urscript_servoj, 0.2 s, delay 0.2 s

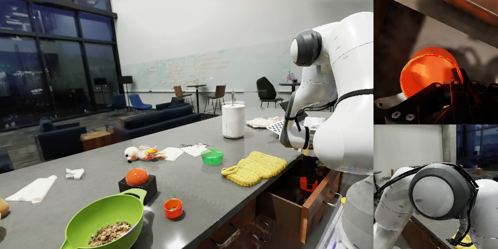R joints -52 35 -8 -129 18 162 -97, 228 -460 -132, -1 1 -100, -36 93 2, 6. Camera 15 488 410, 73 -64 -23, -67 -74 -7
servoj([-0.9162, 0.6172, -0.1433, -2.2577, 0.3056, 2.8243, -1.7000])
rq_move(239)

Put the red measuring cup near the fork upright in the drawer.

servoj([-0.9419, 0.6321, -0.1162, -2.2642, 0.3125, 2.8651, -1.7374])
rq_move(255)
